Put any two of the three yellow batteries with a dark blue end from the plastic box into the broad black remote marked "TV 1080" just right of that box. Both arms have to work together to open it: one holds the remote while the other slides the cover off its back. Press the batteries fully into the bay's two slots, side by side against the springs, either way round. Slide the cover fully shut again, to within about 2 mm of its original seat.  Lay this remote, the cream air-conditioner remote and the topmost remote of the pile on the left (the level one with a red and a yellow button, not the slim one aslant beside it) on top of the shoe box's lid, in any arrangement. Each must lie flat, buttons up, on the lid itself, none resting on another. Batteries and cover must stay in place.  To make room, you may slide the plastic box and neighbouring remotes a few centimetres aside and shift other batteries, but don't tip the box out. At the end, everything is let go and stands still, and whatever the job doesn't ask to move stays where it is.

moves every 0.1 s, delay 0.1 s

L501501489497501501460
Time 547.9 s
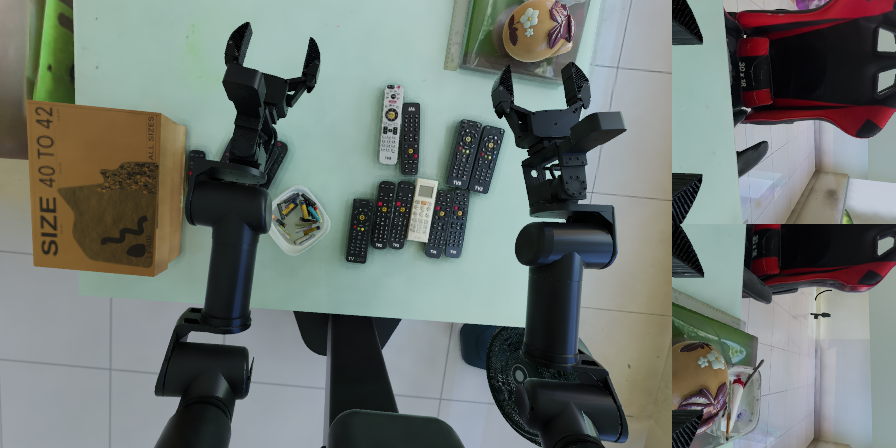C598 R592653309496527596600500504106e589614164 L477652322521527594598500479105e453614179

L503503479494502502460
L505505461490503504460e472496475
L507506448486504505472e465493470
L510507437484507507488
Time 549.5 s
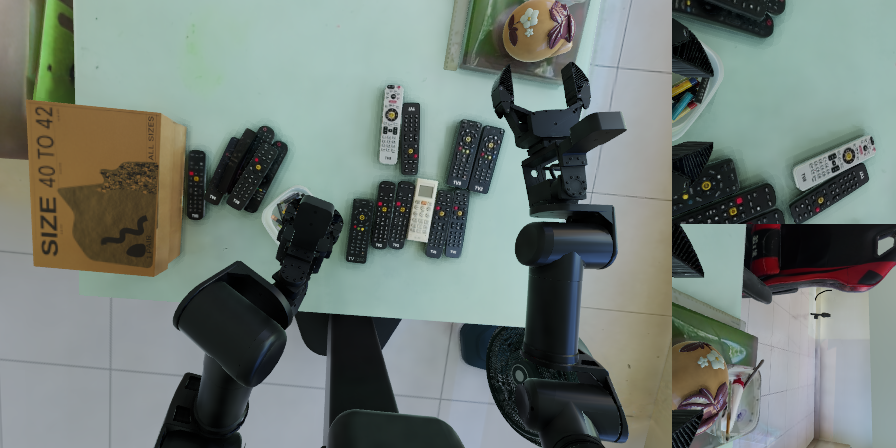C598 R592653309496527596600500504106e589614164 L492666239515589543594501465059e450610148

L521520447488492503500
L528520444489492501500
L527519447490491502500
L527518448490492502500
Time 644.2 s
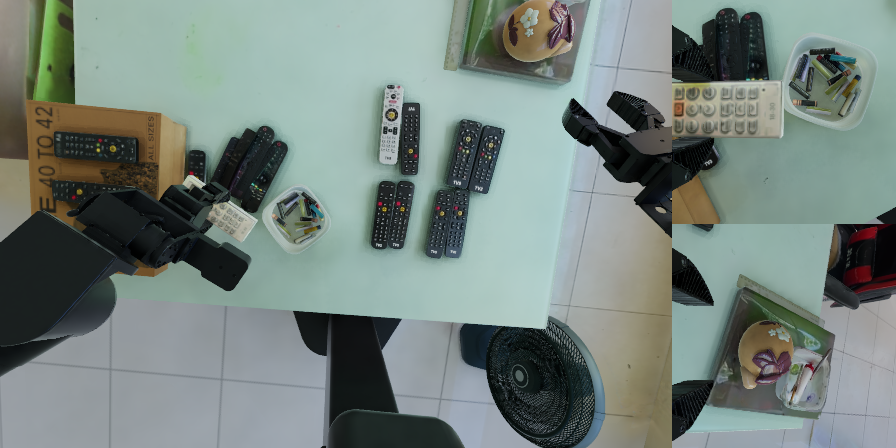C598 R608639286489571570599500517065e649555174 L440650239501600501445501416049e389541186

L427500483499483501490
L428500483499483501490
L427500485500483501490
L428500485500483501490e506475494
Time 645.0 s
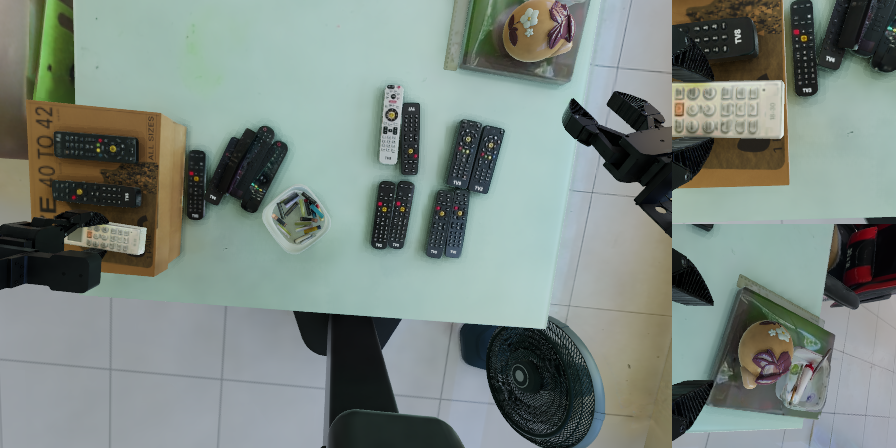C598 R608639286489571570599500517065e649555174 L386650226500600501487500401049e392516178

L487512497500496500490
L495516499
L501517500
L501516500
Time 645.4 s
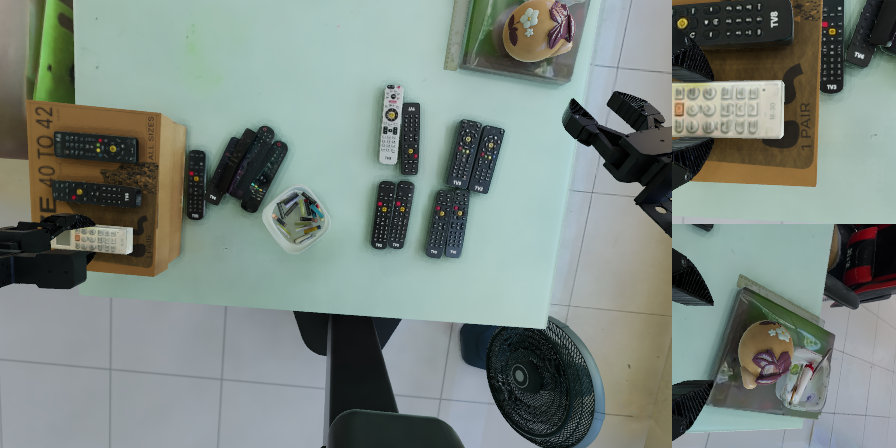C598 R608639286489571570599500517065e649555174 L380654225499600501492501400049e391519178

L502509501
L501503500
L501501501500500500515
L501501501500500500515
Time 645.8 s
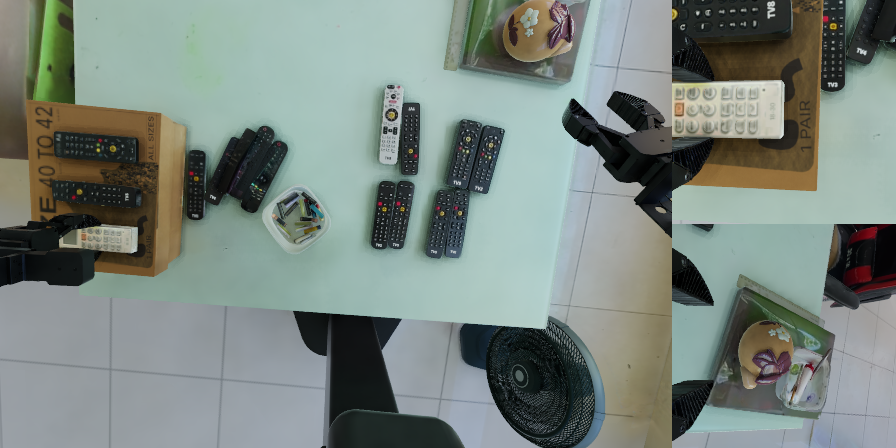C598 R608639286489571570599500517065e649555174 L380657224499600500492500400049e390522179

L501500501500500499514
L501500501500500499507
hold
hold
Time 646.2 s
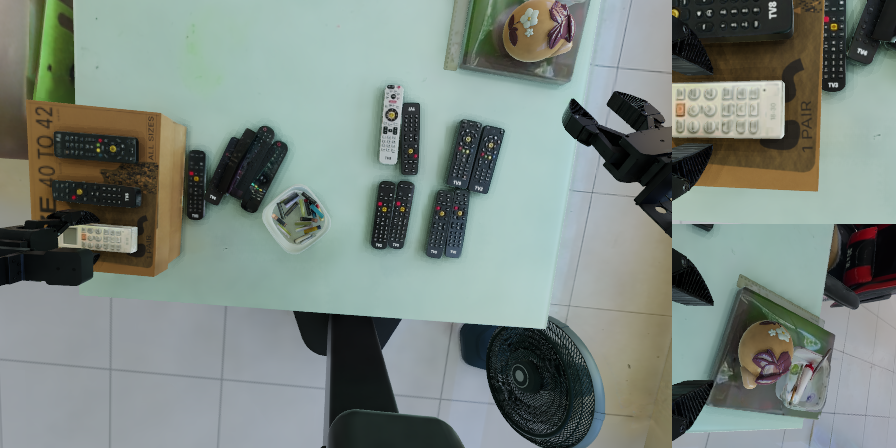C598 R608639286489571570599500517065e649555174 L380658224500600500492500400062e390522179

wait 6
L500489500
L500478500
L495467502
L491463503
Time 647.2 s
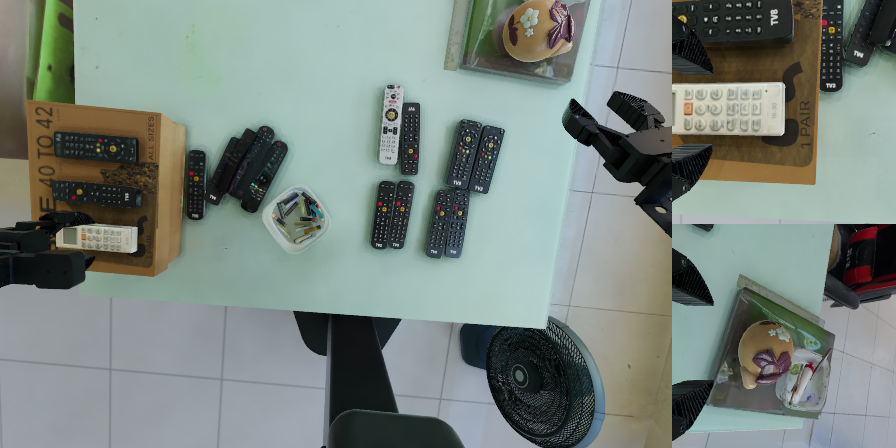C598 R608639286489571570599500517065e649555174 L380652224500600500492500400063e391518178

L480460504
L472459505
L472467504
L480476504
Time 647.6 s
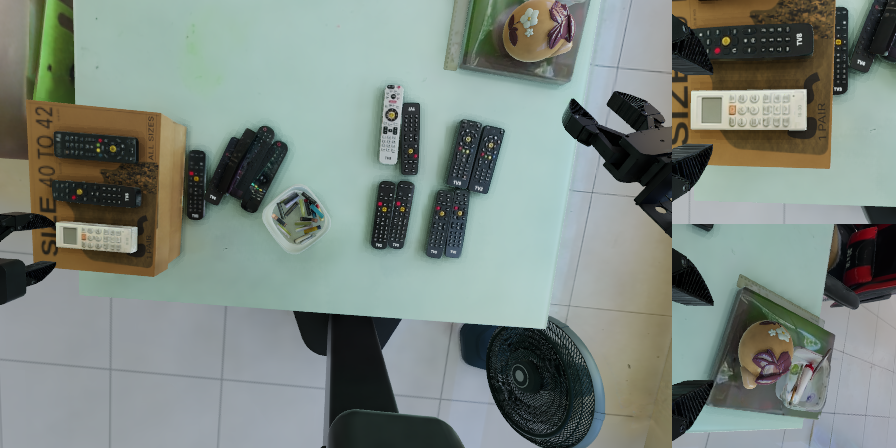C598 R608639286489571570599500517065e649555174 L372637225501600500492500400063e394510175

L491488502
L495495502
hold
hold
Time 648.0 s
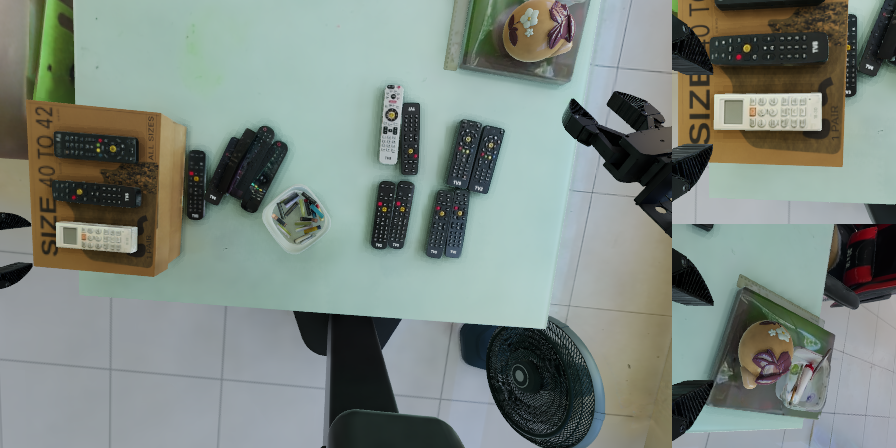C598 R608639286489571570599500517065e649555174 L369633226500600500492500400063e394508174

hold
hold
hold
hold
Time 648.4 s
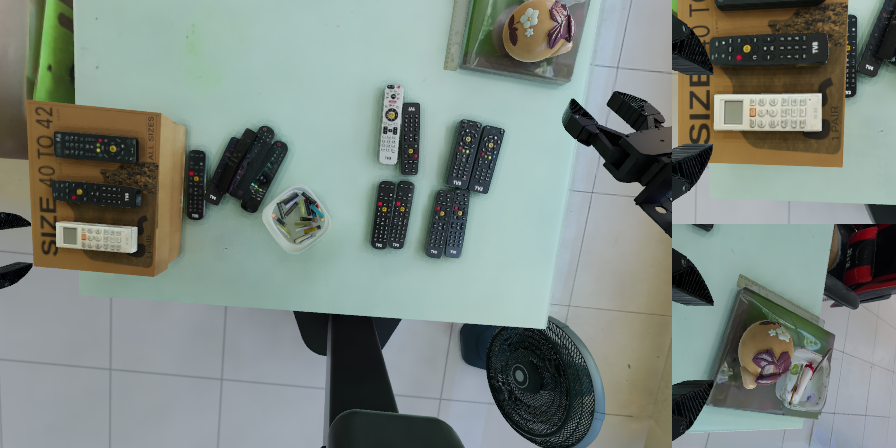C598 R608639286489571570599500517065e649555174 L369633226500600500492500400063e394508174

hold
hold
hold
hold
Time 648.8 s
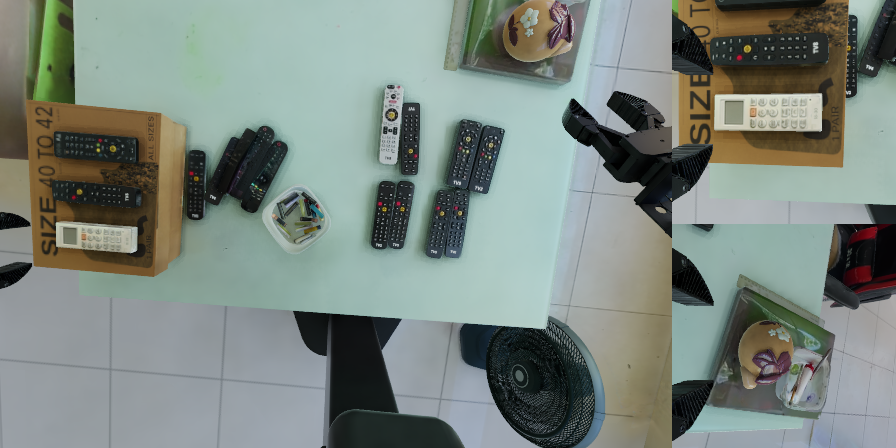C598 R608639286489571570599500517065e649555174 L369633226500600500492500400063e395508174

hold
hold
hold
hold
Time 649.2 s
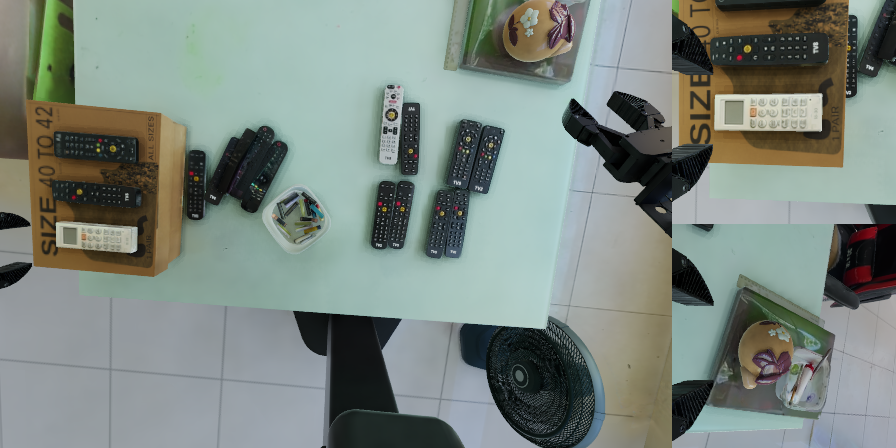C598 R608639286489571570599500517065e649555174 L369633226500600500492500400063e395508174

done
